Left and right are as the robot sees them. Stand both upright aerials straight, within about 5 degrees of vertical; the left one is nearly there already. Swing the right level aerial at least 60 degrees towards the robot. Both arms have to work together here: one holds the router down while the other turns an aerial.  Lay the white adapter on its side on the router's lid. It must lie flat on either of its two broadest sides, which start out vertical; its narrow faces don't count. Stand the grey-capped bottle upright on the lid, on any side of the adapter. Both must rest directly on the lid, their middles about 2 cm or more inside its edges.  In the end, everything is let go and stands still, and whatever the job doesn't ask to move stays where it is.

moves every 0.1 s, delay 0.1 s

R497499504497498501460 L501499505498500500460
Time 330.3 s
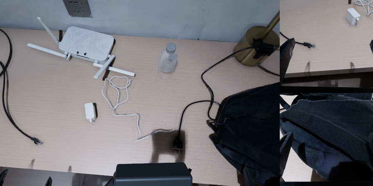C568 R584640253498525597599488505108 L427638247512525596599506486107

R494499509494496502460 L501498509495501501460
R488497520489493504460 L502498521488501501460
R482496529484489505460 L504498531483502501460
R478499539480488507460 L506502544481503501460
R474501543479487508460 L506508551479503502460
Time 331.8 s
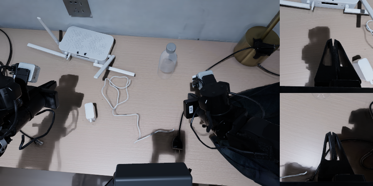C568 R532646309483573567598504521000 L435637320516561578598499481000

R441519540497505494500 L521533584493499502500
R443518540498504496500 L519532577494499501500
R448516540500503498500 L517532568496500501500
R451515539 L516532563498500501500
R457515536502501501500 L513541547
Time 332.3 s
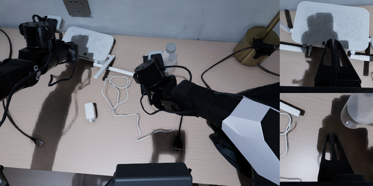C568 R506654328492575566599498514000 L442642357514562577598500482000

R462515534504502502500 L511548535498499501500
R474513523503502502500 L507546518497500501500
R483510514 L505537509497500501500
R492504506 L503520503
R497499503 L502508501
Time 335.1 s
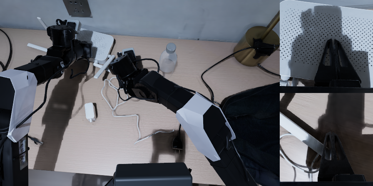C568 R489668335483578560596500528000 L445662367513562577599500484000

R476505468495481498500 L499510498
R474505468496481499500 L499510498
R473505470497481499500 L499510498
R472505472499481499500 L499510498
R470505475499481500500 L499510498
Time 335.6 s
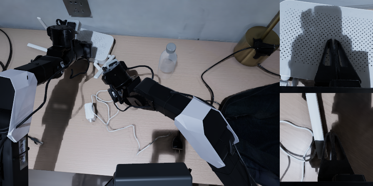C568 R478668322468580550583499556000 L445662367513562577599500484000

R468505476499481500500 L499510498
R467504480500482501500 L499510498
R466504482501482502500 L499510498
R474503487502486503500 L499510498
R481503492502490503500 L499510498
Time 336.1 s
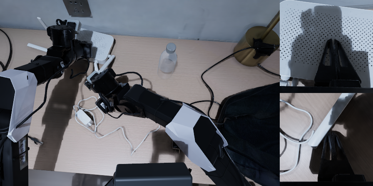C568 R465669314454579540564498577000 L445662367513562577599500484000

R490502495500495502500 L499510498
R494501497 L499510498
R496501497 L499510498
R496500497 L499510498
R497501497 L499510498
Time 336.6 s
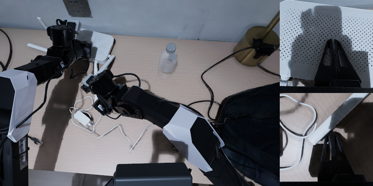C568 R463669313452579539561499579000 L445662367513562577599500484000

R497501497 L499510498
R497501497 L499510498
R499500498 L499510498
L499510498
L499510498
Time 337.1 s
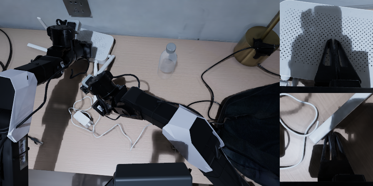C568 R462670312451579538561499580000 L445662367513562578599500484000

L499510498
R502497500 L499510498
R505494499 L499510498
R510483499502501501500 L499510498
R514476500503503501500 L499510498
R510473504508508506500 L499510498
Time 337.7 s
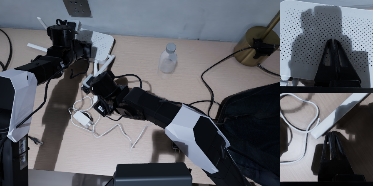C568 R464665311450577539561499579000 L445662367513562578599500484000

R504476508513513510500 L499510498
R501484508516515512500 L499510498
R499489508517516514500 L499510498
R497493511516515514500 L499510498
R496495513515514513500 L499510498
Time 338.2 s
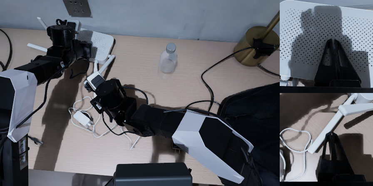C568 R463653317447548570579498561000 L445662367513562578599500484000

R494498520510510508500 L499510498
R493503524505505503500 L499510498
R498492526502503501500 L499510498
R505481526 L499510498
R509471525 L499510498
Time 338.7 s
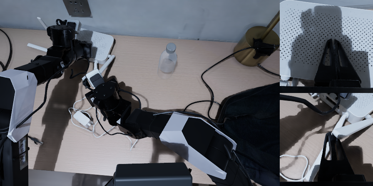C568 R460651325450539578584499554000 L445662367513562578599500484000

R510470525 L499510498
R513471529 L499510498
R514472531 L499510498
R514477532503502501500 L499510498
R514481533503502501500 L499510498
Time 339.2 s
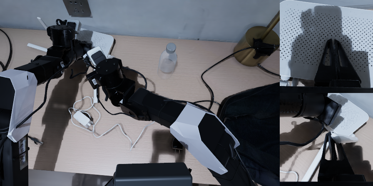C568 R463639336449537578584500555000 L445662367513562578599500484000

R515486534506502503500 L499510498
R516489535508502505500 L499510498
R516494531508503504500 L499510498
R515497528507503503500 L499510498
R512499520505502502500 L499510498
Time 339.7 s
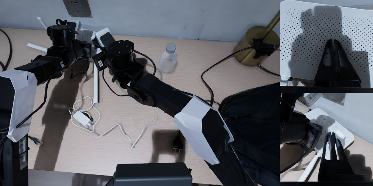C568 R466633349447525581584500555000 L445662367513562578599500484000

R510500515503502501500 L499510498
R508501509 L499510498
R507500507 L499510498
R507501505 L499510498
R507500505 L499509498
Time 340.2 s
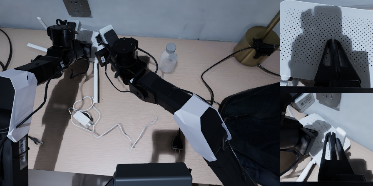C568 R467633351447522581584500555000 L445662367513562578599500484000

R506501505 L499510498
R506501505 L499510498
R506500505 L499510498
R504500503 L499509498
R502501501 L499510498
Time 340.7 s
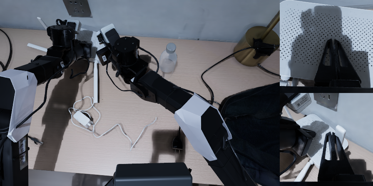C568 R469633352447522582584500554000 L445662367513562578599500484000

L499510498
L499510498
L499510498
L499510498
R500500496 L499500498499501500500
R499500491 L499490498
R503497479 L494477494500500500500
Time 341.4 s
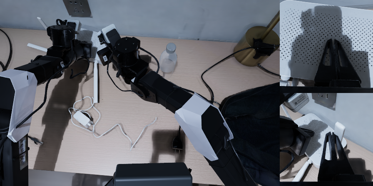C568 R470634352449523583585499552000 L445662367513563577599500483000

R506494467 L489463492503498500500
R518487457499494500500 L473450492509495499500
R528483454498491499500 L456442491513492498500
R541478452498489499540 L441441489516489498500
R546476451498488500540 L436439488518488498500
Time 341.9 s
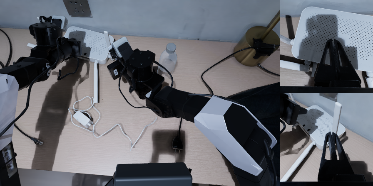C568 R481629335442525578580499560011 L432647361507555583600500491000

R548479451499488500540 L443447493516489499500
R546480453499489500530 L450455499515490499500
R533487465499492500517 L470473513510494499500
R521492476500494500506 L485491522505497499500
R507499487500496500500 L497500524
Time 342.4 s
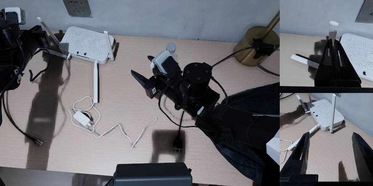C568 R501620317431525568570499571060 L414631363497537593600500503000

R501501494 L502505520
R497501497 L503503514
R497500498 L504499510
R497500497 L502498505
R497500497 L501498502
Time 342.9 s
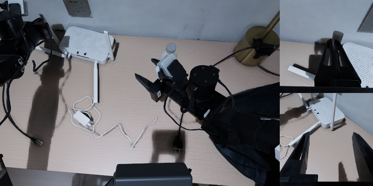C568 R502620317431525567570499572060 L414632369497537593600500504000

R497500498 L501498501
R498500499 L501497501
L501496500
L501496500
L501496500
L501497500
L501497500
L500497500
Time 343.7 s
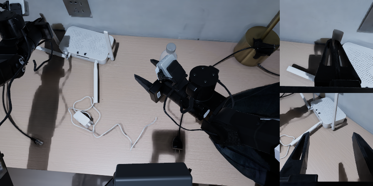C568 R501620316430525567569499572060 L415633369497538593600500504000

hold
hold
hold
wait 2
L498500496
L497499492
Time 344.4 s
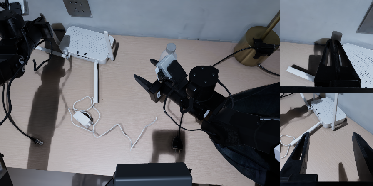C568 R501621316430525567569499572060 L415632369497537593600499503000

L497497480499500500500
L496493470499499500500
L501493456494496499524
L508494446490493497524
L520499438485491496517
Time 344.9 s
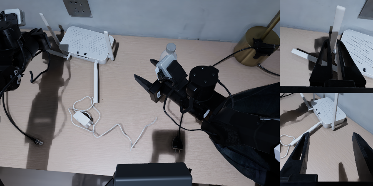C568 R501621316430525567569499572060 L415634353492546588599497510022

L527504434482490495500
L531508432482491494500
L530510433482491495500
L530512433483492495500
L530512434483492495500
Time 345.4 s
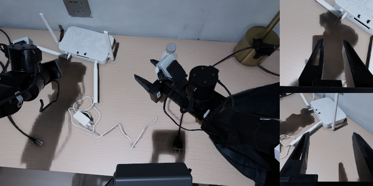C568 R501621316430525567569499572060 L427641322482573566594493534024

L529514433483492496500
L528515434483493497500
L528520437483494497500
L527524440483495497500
L521521456487497498500
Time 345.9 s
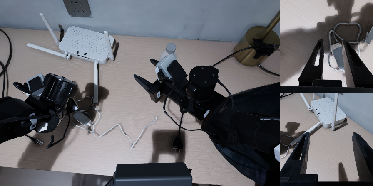C568 R501621316430525567569499572060 L440649292480590540585496552024

L515517470491499500500
L508509485495500500500
L503505493497502501500
L501502498
L501502499
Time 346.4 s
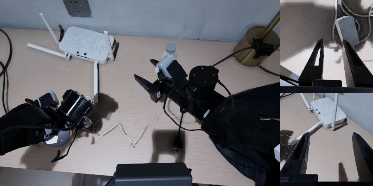C568 R501621316430525567569499572060 L444653284480593532585500553024

L500502499
L500502499
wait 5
L500504502
L500508503
L498515506
L496521508
L495518507
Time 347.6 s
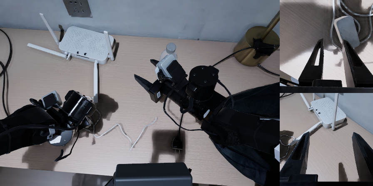C568 R501621316430525567569499572060 L444658286481593533586499552024

L495513504
L497507503
L498503502
L498501501500499499476
L498500501501499499476
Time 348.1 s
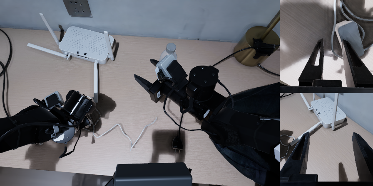C568 R501621316430525567569499572060 L444661287481593532585500552011

L498500501501499500489
L498499501500499500495
L498499501500499500495
L499499501500499500495
hold
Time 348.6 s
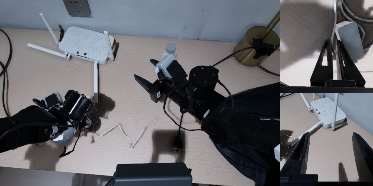C568 R501621316430525567569499572060 L443661287481593532585499553006

hold
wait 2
L500498500
L500496500
L501492500
L502488501
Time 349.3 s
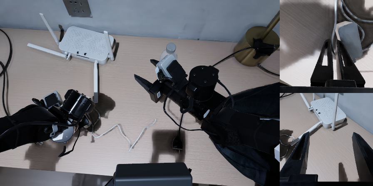C568 R501621316430525567569499572060 L443660287480593531584500553006

L506483502
L509481502
L514479502
L515478503
L514483503
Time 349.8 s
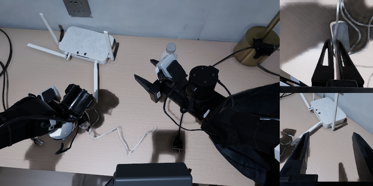C568 R501621316430525567569499572060 L445651288479593531584500554004

L511489502
L507495500
L505498500
L504500499
L503500499
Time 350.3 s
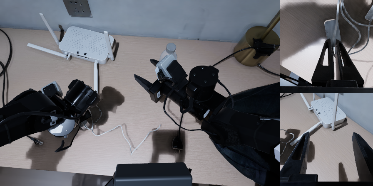C568 R501621316430525567569499572060 L447648289480593532584500554004

L503500499
L503500499
L502500499
L502500500
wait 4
L504501506501503499497
L509501511501506498497
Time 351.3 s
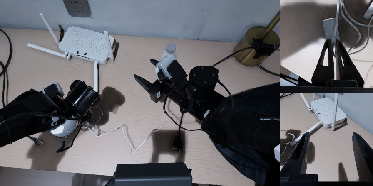C568 R501621316430525567569499572060 L449648289481593532586499552004

L518503524501511496497
L524504534501515495497
L527506541501516494497
L527508542501517494497
L524512539501515495497
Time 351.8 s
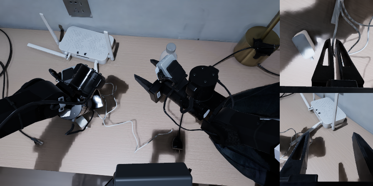C568 R501621316430525567569499572060 L461648304501593538596489525004

L520516535500512496497
L511524522499507498497
L504529512499503500497
L498528503
L498522501
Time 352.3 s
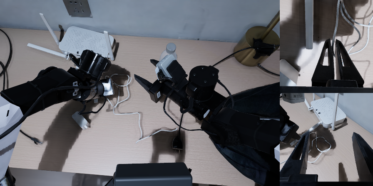C568 R501621316430525567569499572060 L467657314509592538598485513004

L497514501
L497509500
L497505501
L497502501
L497501501
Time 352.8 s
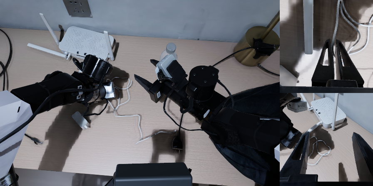C568 R501621316430525567569499572060 L467661314509592537598485513004

L497501501
L497501501
L497501501
L498501500
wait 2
L499500500500500500519
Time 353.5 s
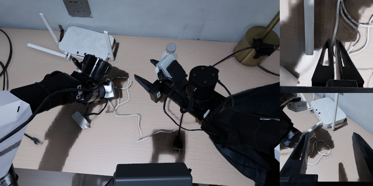C568 R501621316430525567569499572060 L467661314509592538598485513004

L499500500500500500519
L500500500500500500514
hold
hold
hold
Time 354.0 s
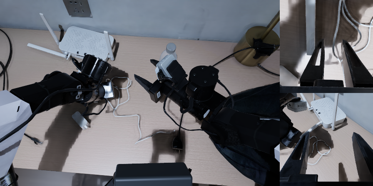C568 R501621316430525567569499572060 L466661314509592537598485513022

hold
L501499500
hold
L499493497
L498487494500499499500
L496479490499493496540
L495473486499486492540
L493476484497479488540
L490480481495473485533
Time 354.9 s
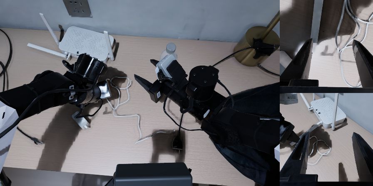C568 R501621316430525567569499572060 L465654309511593536592476533067

L485487481492471485521
L482490481491470486508
L481493483492469486500
L481495483492469487500
L481496484492469487500
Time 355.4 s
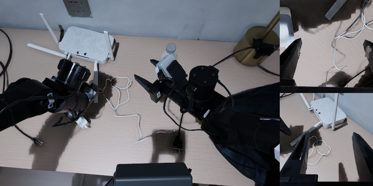C568 R501621316430525567569499572060 L458651299518594529552466578087

L482497485492468487500
L481499484492468487500
L481499483492469487500
L481501483492468487500
L481502484493468486500
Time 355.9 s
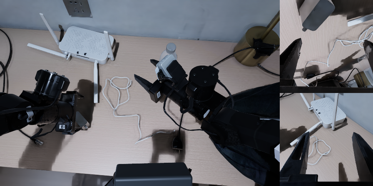C568 R501621316430525567569499572060 L452652292525593526499473596087

L482506485493468487500
L482509487492468488500
L484511489493469488500
L485513491493470489500
L489511493495478493500
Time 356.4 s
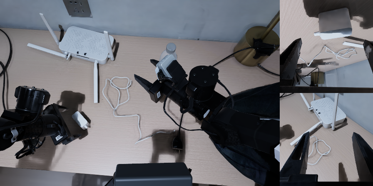C568 R501621316430525567569499572060 L445657285531590530439495579087

L492508496497485496500
L496503499499493498500
L498501500
hold
hold
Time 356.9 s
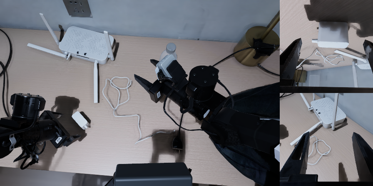C568 R501621316430525567569499572060 L443659284531590531429499571087

L501503503500502499500
L502506506500504499500
L504516510500505500500
L507523514499506500500
L509528510498504500500
L509529507
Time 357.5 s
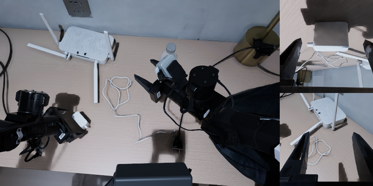C568 R501621316430525567569499572060 L445665289534589531435499576087

L508522502
L505515500
L503508499
L502504499
L501502498499500500460
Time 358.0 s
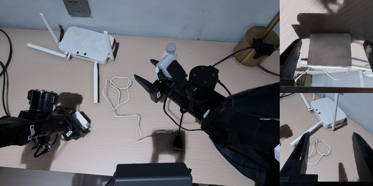C568 R501621316430525567569499572060 L447671290534589529436500576087

L501501499499500500460
L501501499500500500469
L501501499500500500488
L501501499500500500488
L500500499499500500488
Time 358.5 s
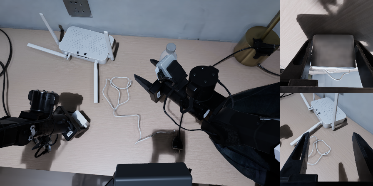C568 R501621316430525567569499572060 L447671290534589530435500576056

hold
hold
hold
hold
L500495500
L500490500
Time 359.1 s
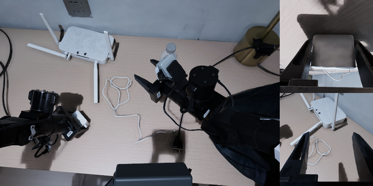C568 R501621316430525567569499572060 L447671290534590528435500576056

L500481507503505504490
L500473517508509507490
L499475532514516512490
L497482539517522518490
L497488544517524521490
